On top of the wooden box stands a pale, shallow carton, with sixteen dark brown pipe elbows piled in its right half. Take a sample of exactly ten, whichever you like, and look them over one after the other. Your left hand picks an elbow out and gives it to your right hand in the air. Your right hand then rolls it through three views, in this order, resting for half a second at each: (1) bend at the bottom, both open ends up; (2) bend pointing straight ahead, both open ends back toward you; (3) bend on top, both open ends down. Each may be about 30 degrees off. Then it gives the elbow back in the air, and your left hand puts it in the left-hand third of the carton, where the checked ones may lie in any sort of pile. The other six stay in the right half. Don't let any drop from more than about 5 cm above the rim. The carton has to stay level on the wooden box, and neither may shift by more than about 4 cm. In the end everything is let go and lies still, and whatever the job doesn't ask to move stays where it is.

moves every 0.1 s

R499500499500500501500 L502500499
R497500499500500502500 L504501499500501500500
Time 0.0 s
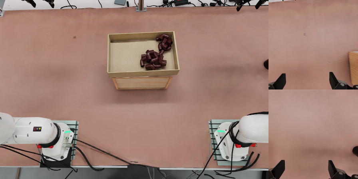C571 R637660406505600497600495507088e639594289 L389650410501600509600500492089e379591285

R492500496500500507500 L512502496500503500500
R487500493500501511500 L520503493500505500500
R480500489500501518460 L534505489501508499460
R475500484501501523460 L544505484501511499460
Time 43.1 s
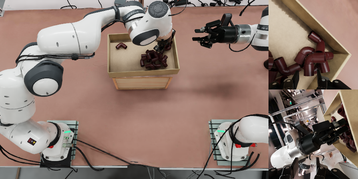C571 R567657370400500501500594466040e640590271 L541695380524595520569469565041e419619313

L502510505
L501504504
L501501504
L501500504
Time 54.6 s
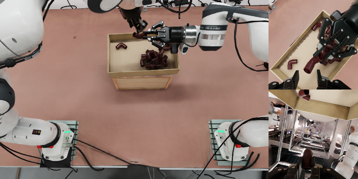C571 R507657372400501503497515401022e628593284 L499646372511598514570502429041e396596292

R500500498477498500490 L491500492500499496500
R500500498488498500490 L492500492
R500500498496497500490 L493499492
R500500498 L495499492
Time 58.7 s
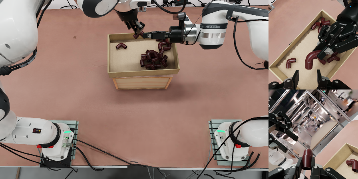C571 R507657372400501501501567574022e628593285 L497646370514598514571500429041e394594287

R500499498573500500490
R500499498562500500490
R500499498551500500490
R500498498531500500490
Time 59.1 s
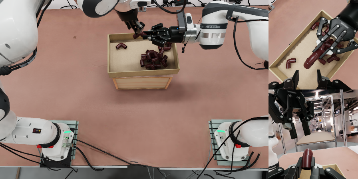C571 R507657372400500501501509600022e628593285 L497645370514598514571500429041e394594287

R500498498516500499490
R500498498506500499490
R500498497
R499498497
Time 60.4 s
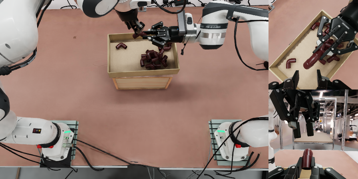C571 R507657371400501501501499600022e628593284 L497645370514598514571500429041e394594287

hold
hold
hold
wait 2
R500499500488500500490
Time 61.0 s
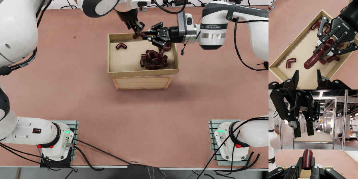C571 R507657371400501501501501600022e628593284 L497646370514598514571500429041e394594287

R500499500477500500490
R500499500458501500490 L500502500
R500499500444501500490 L500504501
R500500500434501500490 L501510502500500499500
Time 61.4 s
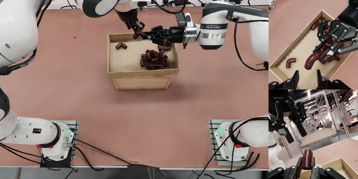C571 R507657371400501501501536593022e628593284 L497646370514598514571500429041e394594287

R500500500430501500490 L502515503
R500500501428501500490 L503521504500499498500
R500500501428501501490 L504524504
R500501501439501501490 L504521504
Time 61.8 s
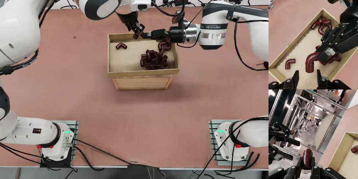C571 R507657371400502501502594535022e628593284 L497650371514598513571500429041e394594287

R500501501450500501490 L503517502
R500501501469500501490 L503511502
R500500502483500501490 L502507501
R500500502493500501490 L502505501
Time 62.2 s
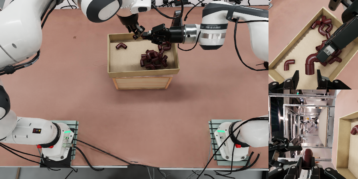C571 R507657371400502501502600502022e628593284 L498652371514598513571499429041e394594288

R500500502497500502490 L502504501
L502504501
L502504501
R500500502 L501507501
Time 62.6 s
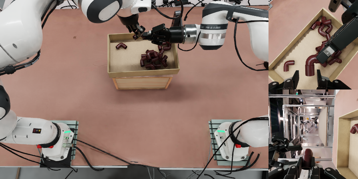C571 R507657371400502501502600500022e628593284 L498653371515598514571499429041e394594288

R500499502 L501508500
R499500502 L501513501
R499500502 L502518501
R498501502 L502517502
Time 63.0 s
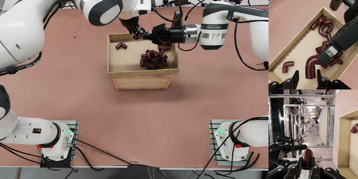C571 R508657371400501501501600500022e628593284 L499657372515598514571499429041e394594288

R498501502 L503515502
R498500502 L502509501
R498500502 L502504501
R499499502
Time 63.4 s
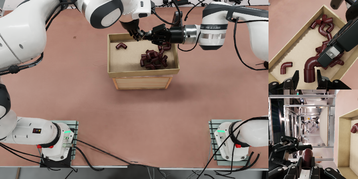C571 R508657371400501501501600499022e628593285 L499660372515598513571498429041e394594288

R499499502
R499499502 L501500501500499499460
R499499502 L501500501500499499460
R499499502 L501500501500499500460
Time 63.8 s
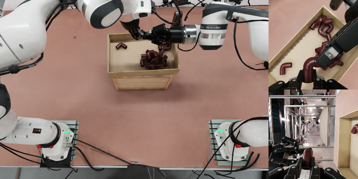C571 R507657371400501501501600499022e628593285 L500660372516598513571498430025e394594288

L499500501500500500475
L499500501500500500477
L499500501500500500477
L499500500500500500477
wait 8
R500500499500500499518
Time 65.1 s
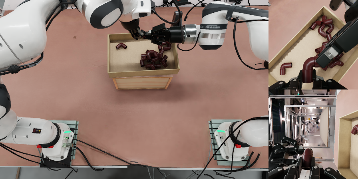C571 R507657371400500501500600500022e628594285 L499660372516598513571498430023e394594288

R500500499500500499518
R500500499500500499518
R500500499500500499511
R501503498
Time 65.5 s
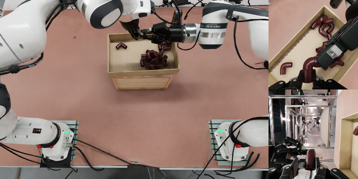C571 R507656372400500501500600501040e628594285 L499660372516598513571498430023e394594288

R501505497
R501505497
R501505497
R501504497
R501503497
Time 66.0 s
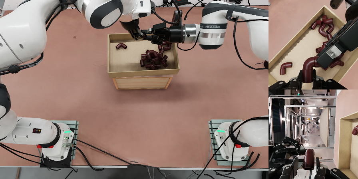C571 R507657372400501501501600500040e628594285 L499660372516598513571498430023e394594288

R501502498
R502501498
R503500499
R515499499
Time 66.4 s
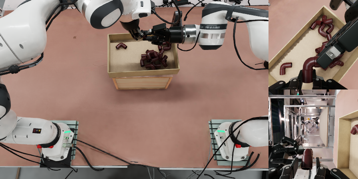C571 R507658371400501501501600500040e628593285 L499660372516598513571498430023e394594288

R527498500
R547497500 L497502501
R563494499 L494506502
R580492498 L479523505500499501490
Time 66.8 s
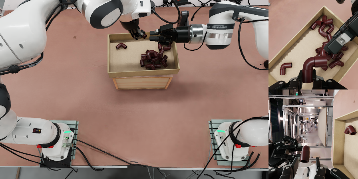C571 R518659372400503501503600500040e630592282 L499660372517598513572497430023e394594288

R590491496 L465540507
R596491494 L451561509
R598491493 L440574511501499503490
R592491492 L441579508502499504490
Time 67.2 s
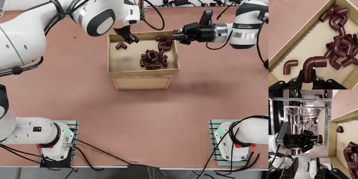C571 R546659372400503501503600500040e636591276 L488677377516598512572497431023e392593286

R585491493 L447578505502499503490
R562491493 L465557499
R541491494 L479536496
R519492494 L491515495
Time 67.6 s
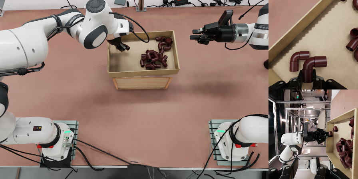C571 R565659372400502502502600500040e639590272 L477695378515598513574498433023e391593286

R507493493 L497503496
R502493494 L498499497
R502492494 L498499497
R502492495 L498499497
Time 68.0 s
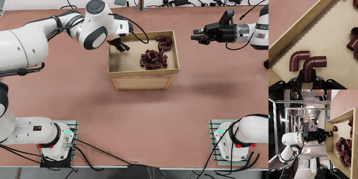C571 R566659372400502502502600500040e639590272 L477696378515598513574498432023e391593286

R502492495 L498500497
R503493496 L499503497
R503495497 L499507497
R504497498 L500515498
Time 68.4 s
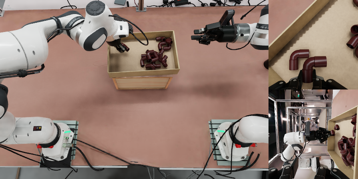C571 R566657371400501501501600500040e639590271 L477696377514598514573499432023e391593285

R503499499 L500522500
L500522501
L502520502
L504515503
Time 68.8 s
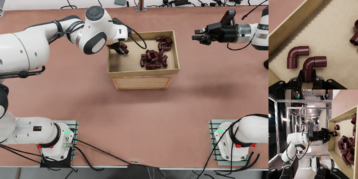C571 R567657370400501501501600500040e639590270 L475701376514598514573499432023e391593285

L505511504
L506508505500500501514
L506508506500500501512
L506507506500500501512
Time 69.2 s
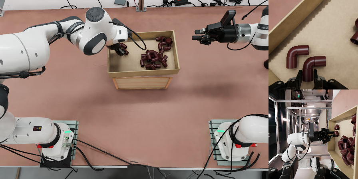C571 R567657370400501501501600500040e639590270 L475701376514598515573500431032e391593285

L506507506500500501507
L507507505
L507505504
L506502504
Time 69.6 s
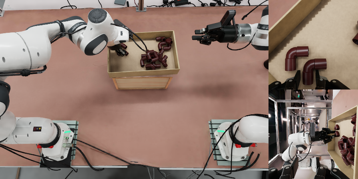C571 R567657370400501501501600500040e639590270 L476703377513598515573501431035e391593287

L504500504
L502498502
L500498500
L499498498
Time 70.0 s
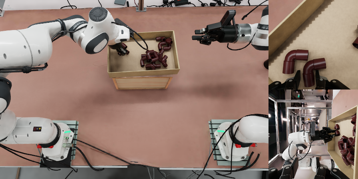C571 R567657370400501501501600500040e639590270 L477703378514598514573500431035e391594289

L498497498
L497496498
R500500501496500500500 L501483496501503500500
R500500501492500500500 L505470494502506499500
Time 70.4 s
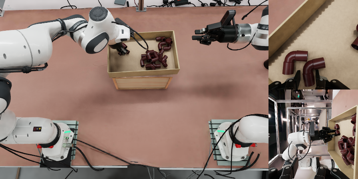C571 R567657370400501501501600498040e639590270 L478702378515598515572500431035e391594289

R500500501479500500500 L524456483506516497500
R499500501467500500500 L541446470510526495500
R499500501455500500500 L556453457514532494500
R499501501447500500500 L563464451517535494500
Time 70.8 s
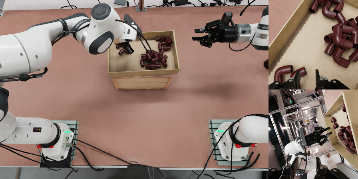C571 R567657370400501501501593464040e639590270 L493689372524595519553504416035e392593284

R499501501442500500500 L555480456517533495506
R499501501441500500500 L543492464516530496506
R499501501440501500500 L519500479511520497506
R499502501440501500500 L503502491507511499500
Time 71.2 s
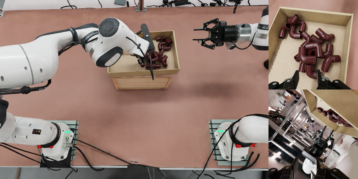C571 R567657370400501500500555416040e639590270 L509685361535591524529514405041e394592280

R499502501440501500500 L493502498504505500500
R499502501439501500500 L491501499503503500500
R499502500439501500500 L491500499
R499502500439501500500 L491500499
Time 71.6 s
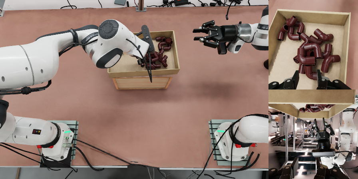C571 R567657370400501500500493400040e639590270 L509686361536590524526515405041e394592279

R499502500440501500500 L490500499
R499502500440501500500 L491499499
R499502500442501500500 L493498498
R499502499445501500500 L497497498
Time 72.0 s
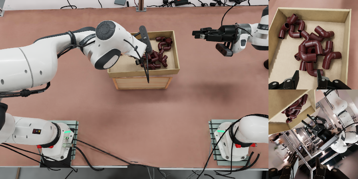C571 R567657371400501500500436423040e639590270 L507686362536590525526517405041e394592278

R499502499457501500500 L500498498
R499502499468501500500
R499502499481501500500
R499502499489501500500 L501501501
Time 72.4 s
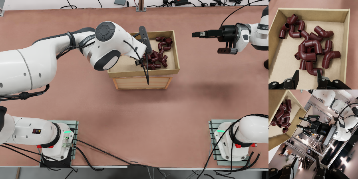C571 R567657371400500500500415447040e639590270 L507685361536590526526518405041e393592276

R499501499495501500500 L501501501
R499501499497501500500 L502501500
L502501500
L502501500
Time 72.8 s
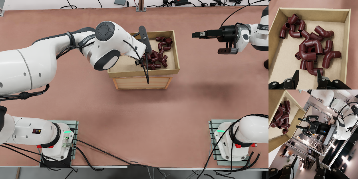C571 R567657370400500500500414449040e639590270 L506685361536590526526517405041e393592276

L502501500
L502501500
L502501500
L502501500
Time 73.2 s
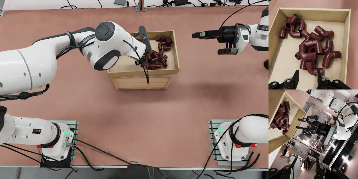C571 R567657370400500500500413450040e640590270 L506685361536590526526517405041e393592276

L502501500
R500499501 L502501500
R500498501 L502501500
R500498501 L502501500
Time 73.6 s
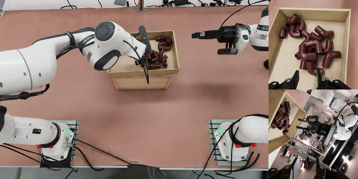C571 R567658370400501500500413450040e640590270 L506685361536590526526517405041e393592276

R500498501 L502501500
L502501500
L502500500
L502499500
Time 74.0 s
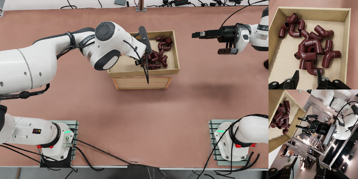C571 R567657370400501500499413450040e640590270 L506686361536590526526517405041e393592276

L502498500
L502498500
hold
hold
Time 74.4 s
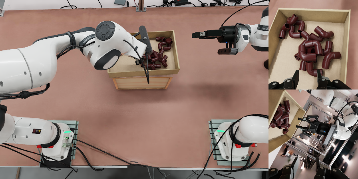C571 R567657370400500501499413450040e640590270 L507685361536590525526517405041e394592277

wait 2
L501502500
L502504501
L505510503
L507515505
L510520508
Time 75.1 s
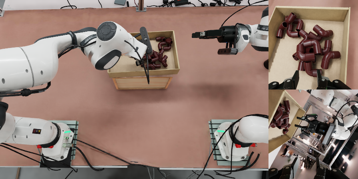C571 R567657370400500501499413450040e640590270 L507688361536590524525516404041e394592279

L512522509
L511518509
L509513508
L506506507
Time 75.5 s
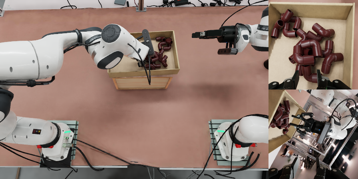C571 R567657370400500501499413450040e640590270 L510693362536590523524515404041e395594286

L503501506
L502498505503499499500
L501498504503499499500
L500498504503499499500
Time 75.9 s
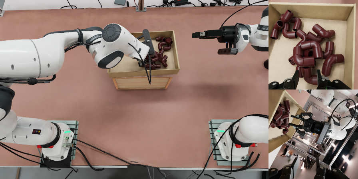C571 R567657370400500501499413450040e640590270 L511694363537590523524514404041e395594288

L500499503503499500500
L500502503
L501505503
L503511503
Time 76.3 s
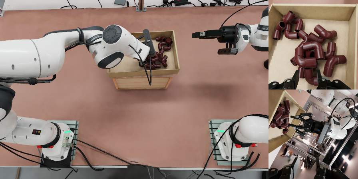C571 R567657370400500501499413450040e640590270 L511694364536590525525517405041e395594288

L506517505
L507517505
L507515504
L506509503
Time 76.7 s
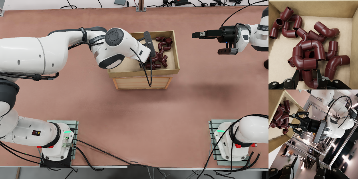C571 R567657370400500501499413450040e640590270 L512699364536590526525517405041e396596292

L505504503
L503500502
L502499501
hold
hold
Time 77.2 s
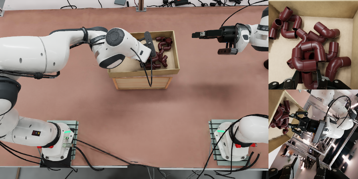C571 R567657370400500501499413450040e640590270 L513699365536590525525517405041e396596293

L501499501500500499460
L501500501500500500460
L500500501500500500460
L500501500500500500476
